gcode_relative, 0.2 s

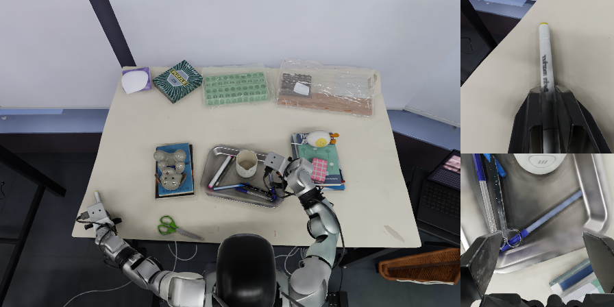R 380 -111 85, 26 33 -91, 87 -49 8, 74. L 264 508 10, 70 44 -56, 45 -88 -13, 12. Camera -29 23 1052, 45 3 -89, 2 -100 -2

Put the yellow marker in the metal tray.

T1 G91 G1 X11.6 Y-22.7 Z4.7 A1.2 B-2.9 C-4.5 S74.2
T2 G91 G1 X0.6 Y0.3 Z-0.2 A-0.3 B-0.1 C0.0 S3.7
